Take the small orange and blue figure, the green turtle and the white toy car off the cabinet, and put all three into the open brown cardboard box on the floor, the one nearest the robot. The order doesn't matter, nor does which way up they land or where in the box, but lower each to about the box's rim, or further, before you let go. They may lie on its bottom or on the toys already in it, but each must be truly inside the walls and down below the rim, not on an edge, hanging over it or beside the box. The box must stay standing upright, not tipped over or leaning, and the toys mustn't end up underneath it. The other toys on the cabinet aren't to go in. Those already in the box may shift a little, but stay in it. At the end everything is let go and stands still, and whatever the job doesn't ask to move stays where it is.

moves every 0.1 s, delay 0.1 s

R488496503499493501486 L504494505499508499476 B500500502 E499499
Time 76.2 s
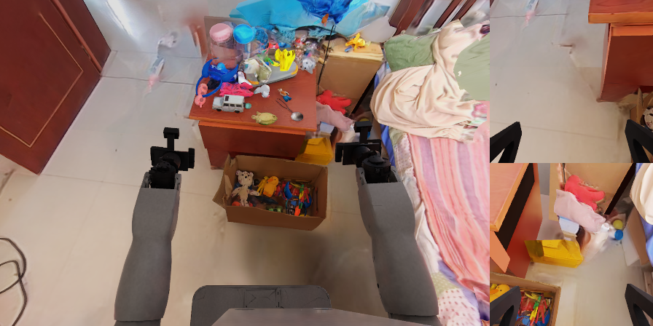C562 R591674359510559580599485499089e581647207 L439679355490561578599514501089e450647203 E500562

R475493505498486501486 L508487510498516498476
R473489507497482500492 L505482514498520500487
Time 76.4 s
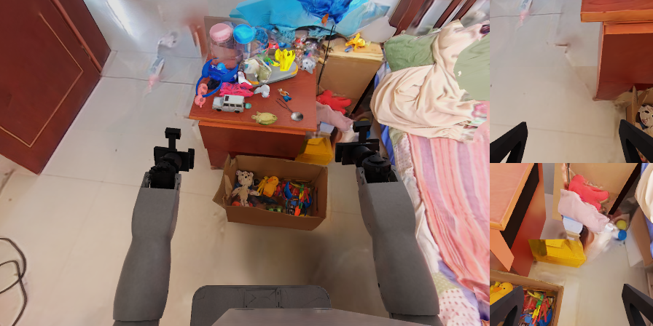C562 R587673359504560580599486505079e583647208 L443679355498563578599512493071e447647204 E500562

R476488508498483500500 L498478517499518501500
R477489508498483500500 L500479517499518501500
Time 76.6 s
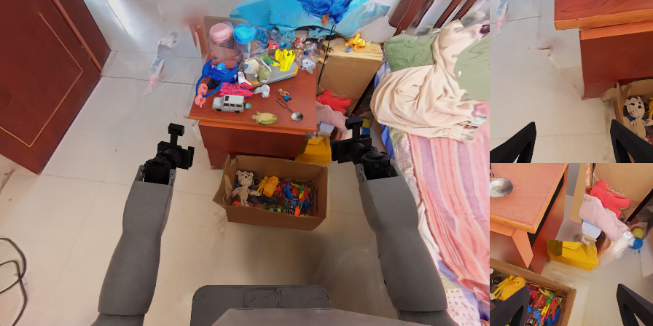C562 R581671361494562579597487518074e588646210 L444676357508564576597511480064e438645207 E500562

R475491507497483500500 L505483516498519500500
R474493507496483500500 L506484516498519500500
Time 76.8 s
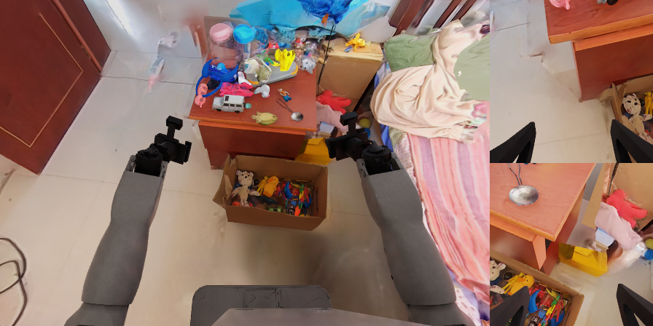C562 R575668362484563576595488530074e594644213 L445673360518566573594511467064e429643212 E500562

R475494509497484500500 L504483518498519500500
R476495509497484500500 L503482519498519501500
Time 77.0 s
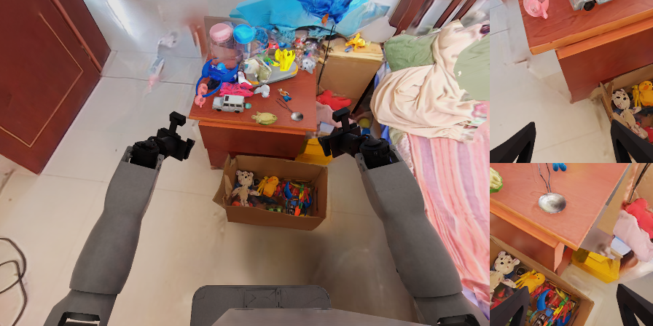C562 R569667363476564573591489539074e598643216 L448672362526567570590509457064e424640216 E500562

R474496508497483499500 L504483520498519501500
R474497509497483499500 L504483521499519501500
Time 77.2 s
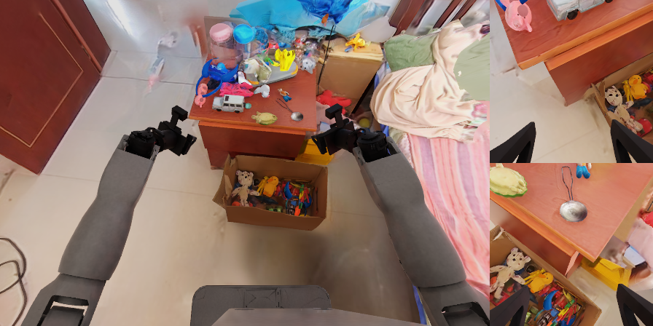C562 R562666365465566567585491553074e603641223 L451670365538569562581508442064e416636224 E500562

R476496510498484499500 L505484521499518501500
R476497511498484499500 L505485521499518501500
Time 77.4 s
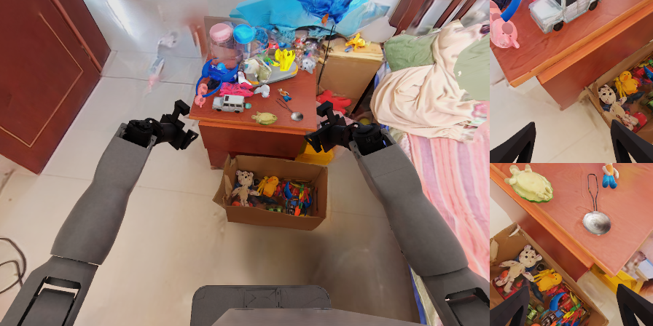C562 R555665366457567560577492563074e606638228 L453668369546570555572506431064e411632231 E500562

R475498510497484499500 L506486521499518501500
R475499510497483498500 L506487521499519501500
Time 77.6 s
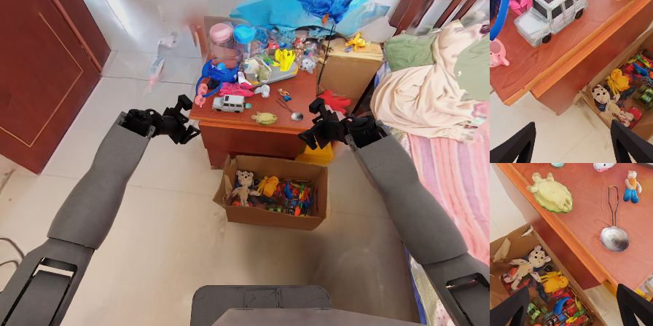C562 R548664367450568554569494572074e608636235 L455667372553570547563505422064e409628239 E500562

R475498511498483498500 L506487522498519502500
R476499512498484498500 L507487523499518502500
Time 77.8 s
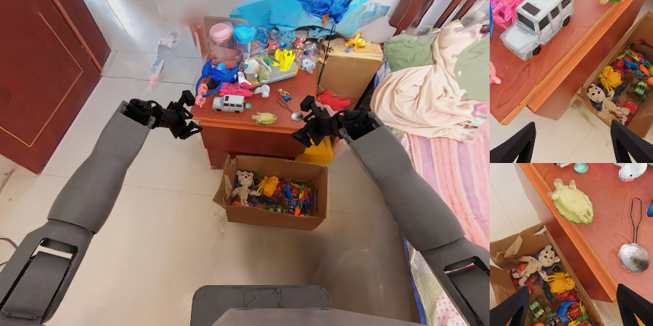C562 R542664368445570545559495580074e608633242 L458666374558572538551504414064e409624247 E500562

R475500511498484498500 L509488524499519502500
R473501511498484498500 L510489524499519501500
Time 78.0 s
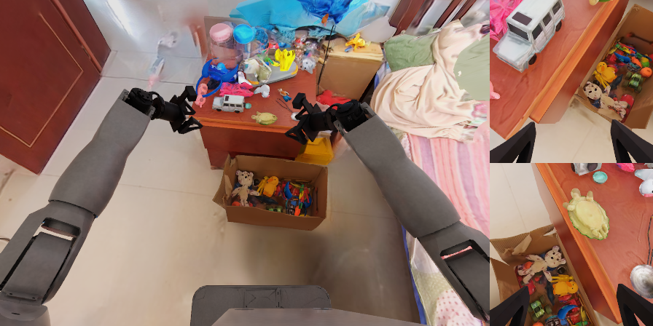C562 R536664370441571537549496587074e608630248 L458665378561573529540503408064e410620255 E500562

R472500511498484498500 L514490523498520501500
R472499510498485498500 L516491521499518501500
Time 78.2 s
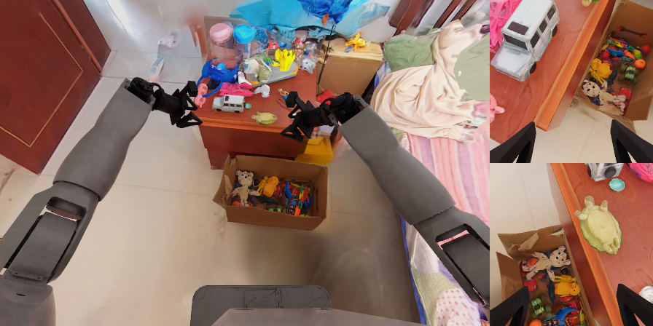C562 R532665371438573529539497592074e607627255 L460665381564574520528502404064e413615263 E500562

R474498509498487499500 L514491519499516501500
R480500508499490499500 L511491516500513501500
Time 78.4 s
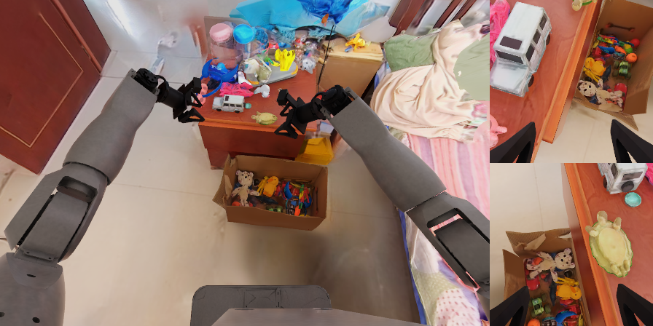C562 R526664373436574521529498596074e604624262 L462665384565575511516501401064e417611271 E500562

R490502505499494499500 L507493510500507500500
R491503502499495499500 L505496507500505500500
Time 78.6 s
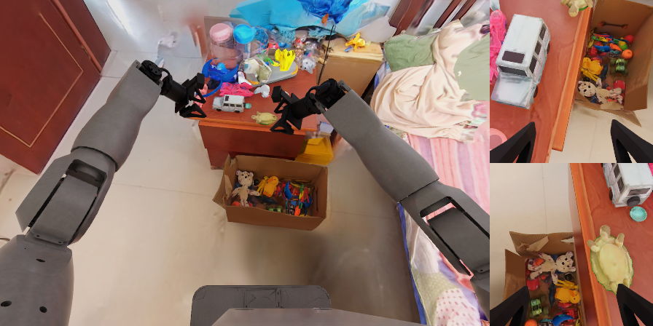C562 R522663375436575517523498597074e601622266 L464663388565576507508502400064e421608277 E500562

R491505500499495499500 L504498505499506501500
R490505500499495499500 L503501503499506501500
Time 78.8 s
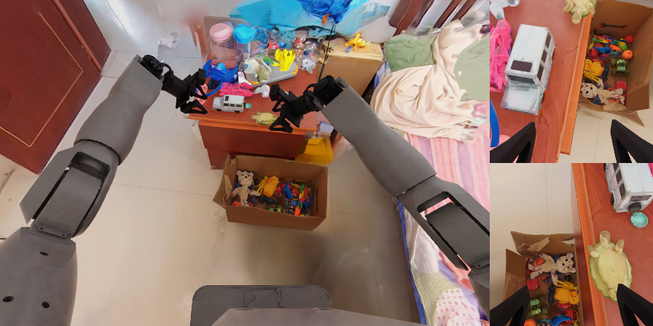C562 R521664375436575515520498598074e600621268 L465662389565576505505502400064e423606279 E500562

R489503500499495500500 L506498504499506500500
R491501502499495500500 L506495505500505500500
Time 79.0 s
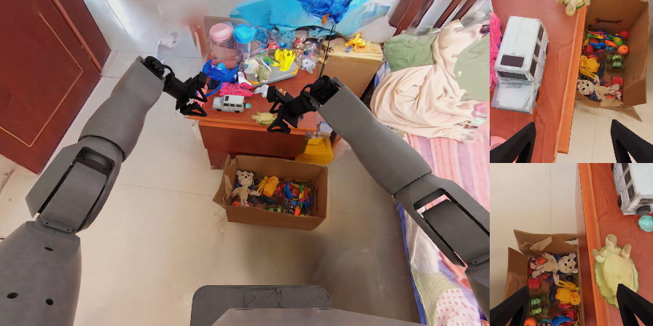C562 R519664375436576512517499599074e598620269 L465665389564576501501500400064e426605282 E500562

R493502501499495499500 L505494507500505500500
R493504501499496499500 L504496505500505500500
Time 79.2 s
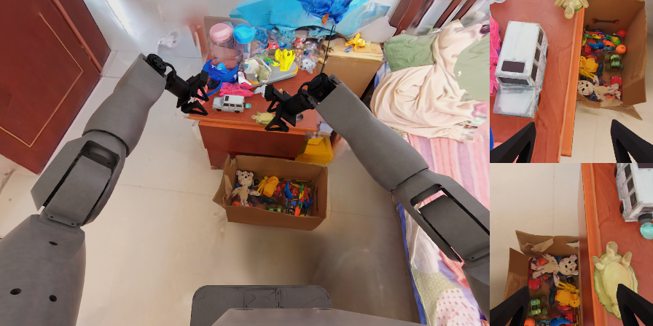C562 R518664375436576510514499599074e597619271 L466664390564577499498500400064e428603284 E500562

R494503500499497500500 L504497503500504500500
R496504499 L504498501
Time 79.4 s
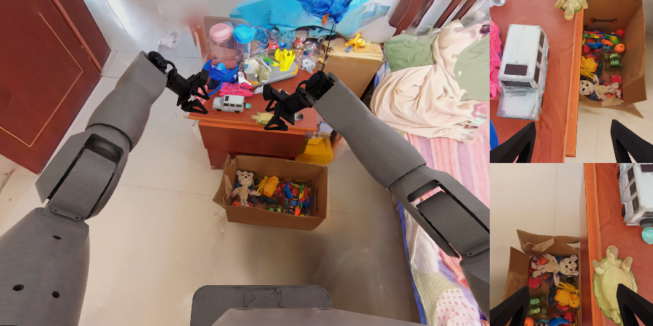C562 R517664376436576508512499599074e596618272 L466664391564577497496500400064e430602286 E500562

R499504498 L502498500
R500505498
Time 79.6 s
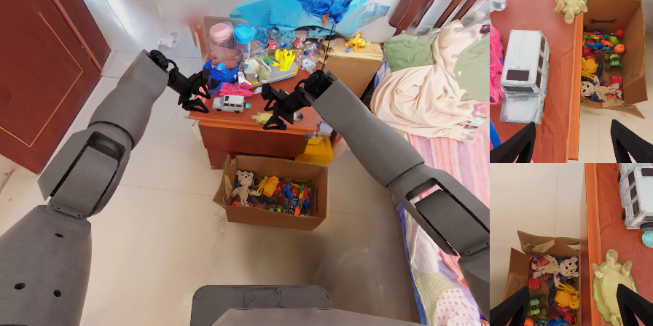C562 R516664376435576507511499599074e595618273 L467663391564577497494501400064e431601287 E500562

R500505497
R500505497
